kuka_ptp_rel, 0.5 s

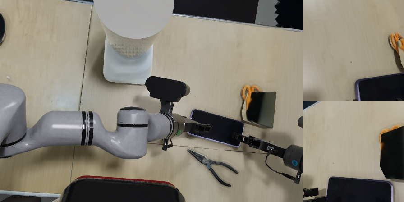R joints -15 99 -73 -77 -108 -83 148, 188 -333 51, 26 46 -85, -6 -87 -49, 64. L joints -54 -128 149 71 146 43 -259, 217 -185 53, 11 -55 -83, -27 -82 50, 66. Camera 161 10 848, 13 -9 -99, 8 -99 10

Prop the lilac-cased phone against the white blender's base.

R: PTP_REL {A1 0.27, A2 0.47, A3 -0.31, A4 0.99, A5 -0.36, A6 0.69, A7 -0.70}
R: GRIP(65.6)
L: PTP_REL {A1 -0.25, A2 -0.40, A3 0.91, A4 -1.58, A5 -0.01, A6 -1.45, A7 -0.28}
